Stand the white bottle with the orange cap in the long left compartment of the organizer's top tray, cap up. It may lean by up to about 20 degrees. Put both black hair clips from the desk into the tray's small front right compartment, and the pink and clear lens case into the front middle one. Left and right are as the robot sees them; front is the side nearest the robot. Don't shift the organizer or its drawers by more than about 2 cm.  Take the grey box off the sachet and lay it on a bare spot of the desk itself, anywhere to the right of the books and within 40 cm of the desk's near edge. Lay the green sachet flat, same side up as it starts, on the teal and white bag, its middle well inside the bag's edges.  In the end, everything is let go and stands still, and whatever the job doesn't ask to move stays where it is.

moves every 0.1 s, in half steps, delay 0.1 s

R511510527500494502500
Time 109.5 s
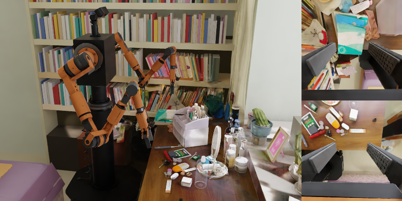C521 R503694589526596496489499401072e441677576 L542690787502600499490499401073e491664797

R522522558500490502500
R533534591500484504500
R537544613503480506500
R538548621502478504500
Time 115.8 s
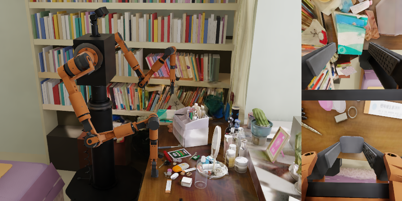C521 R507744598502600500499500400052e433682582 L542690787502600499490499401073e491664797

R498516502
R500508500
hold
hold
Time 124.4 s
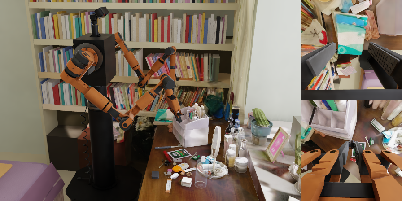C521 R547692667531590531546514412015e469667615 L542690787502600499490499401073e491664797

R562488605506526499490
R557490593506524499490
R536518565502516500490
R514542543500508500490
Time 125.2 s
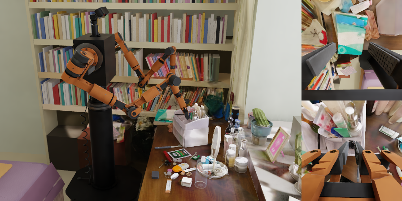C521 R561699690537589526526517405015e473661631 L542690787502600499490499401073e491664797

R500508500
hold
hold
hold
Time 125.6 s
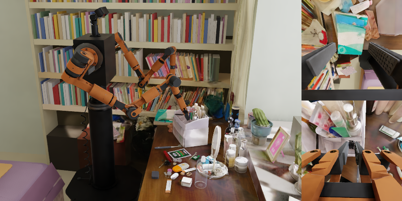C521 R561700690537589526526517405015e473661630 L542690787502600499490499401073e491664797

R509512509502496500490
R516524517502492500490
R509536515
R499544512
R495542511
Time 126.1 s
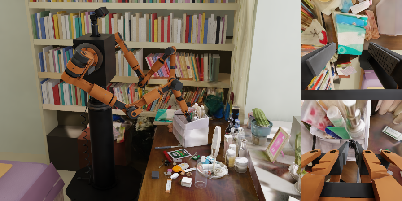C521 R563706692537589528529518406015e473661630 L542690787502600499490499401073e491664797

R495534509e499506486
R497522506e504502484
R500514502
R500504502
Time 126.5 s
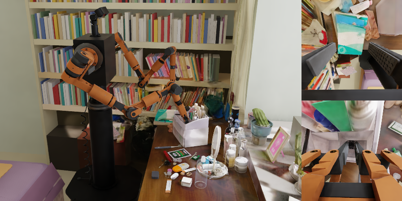C521 R562712694536589528529518406015e471663629 L542690787502600499490499401073e491664797

hold
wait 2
R502500500500500500514
R500500500500500500506
hold
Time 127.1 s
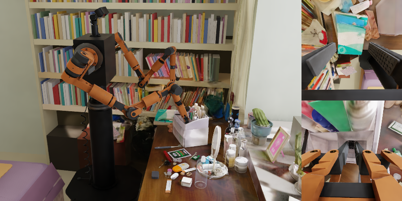C521 R562713694536589528529518406018e472663629 L542690787502600499490499401073e491664797

hold
hold
hold
R500464496
R499428490
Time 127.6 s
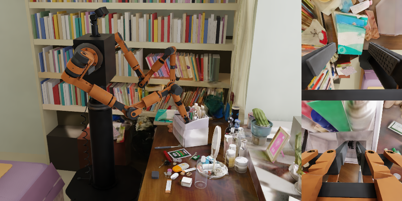C521 R562712694536589528529518406021e472663628 L542690787502600499490499401073e491664797

R482414464498502500500
R462418435494502505500
R447460405491504507500
R437494388491506509500
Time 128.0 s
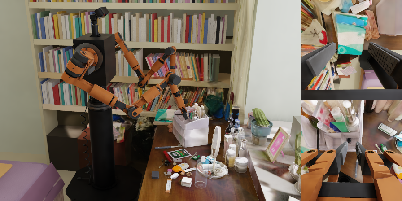C521 R556696684535590525528516405021e474662624 L542690787502600499490499401073e491664797

R430514382489506511500
R433514384489504511500
R429528390489504511500
R426540397489506511500
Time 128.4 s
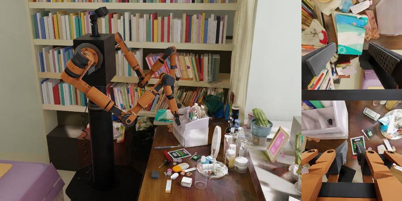C521 R542697660528594517523511403021e469667612 L542690787502600499490499401073e491664797

R421554405489506511500
R419562411489506511500
R418566415489504511500
R416568416489504511500
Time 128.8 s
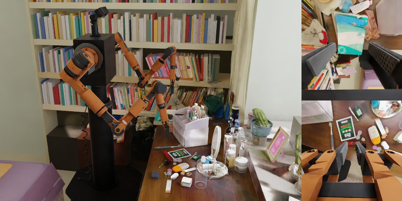C521 R525709641521597509519504402021e458675600 L542690787502600499490499401073e491664797

R430570422491504509500
R445570429491504509500
R490556459495504507500
R533544485
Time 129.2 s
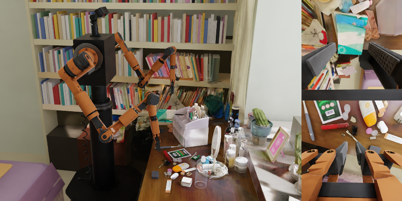C521 R513723626515599502516500401021e446680591 L542690787502600499490499401073e491664797

R538530498
R526522500
R516514500
R510508501
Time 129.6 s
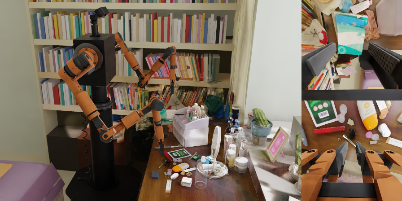C521 R519729626514599502515500401021e446680590 L542690787502600499490499401073e491664797

R506504499
hold
hold
hold
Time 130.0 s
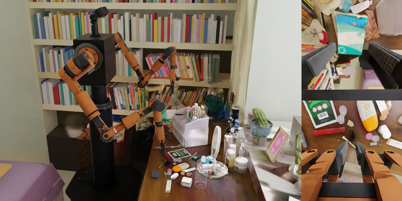C521 R520730626514599502515500401021e447680591 L542690787502600499490499401073e491664797

R504516504500512500515
R507532505500524500515
R513544507500522500512
R519550506500516500500
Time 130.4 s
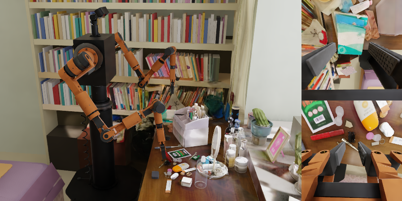C521 R522734626515599500505500400033e446680593 L542690787502600499490499401073e491664797

R522540504500508500500
R522528502
R516518500
R510510499
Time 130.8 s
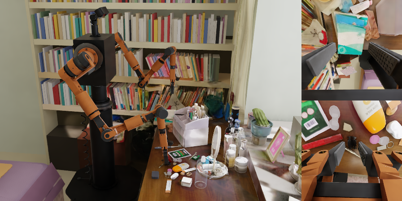C521 R525742627514599500499500400034e446681596 L542690787502600499490499401073e491664797

R504504500
R502502500
hold
hold
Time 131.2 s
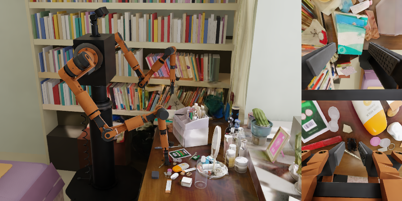C521 R526743627514599500499500400034e447681596 L542690787502600499490499401073e491664797

hold
R500500500500500500466
R500500500500500500466
R500500500500500500476
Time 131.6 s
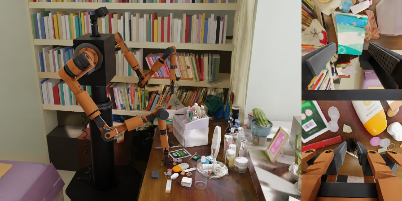C521 R526743627514599500499500400023e447680596 L542690787502600499490499401073e491664797

R500500500500500500478
R500500500500500500478
R500500500500500500478
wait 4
R500468500
R500438502
R507404513502498498490
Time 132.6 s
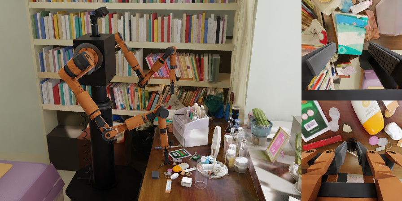C521 R526739626514599499499499400023e449680596 L542690787502600499490499401073e491664797

R510384525502498496490
R521386548501494492490
R526396566501488488490
R531398573501486486490
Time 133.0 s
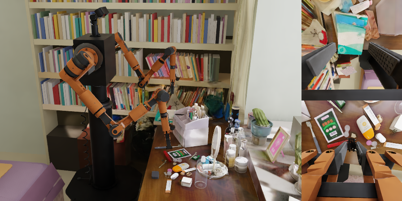C521 R529716634518598500503500400023e458675600 L542690787502600499490499401073e491664797

R534400577503488488490
R538410585503488488490
R543418590503486486490
R552436600501486486490
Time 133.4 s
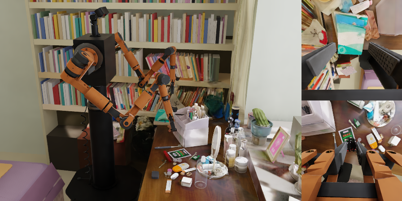C521 R536696651527596505513501401023e470667610 L542690787502600499490499401073e491664797

R560448605501486488490
R565464610503486488490
R567476610503488486490
R560488601501488488490
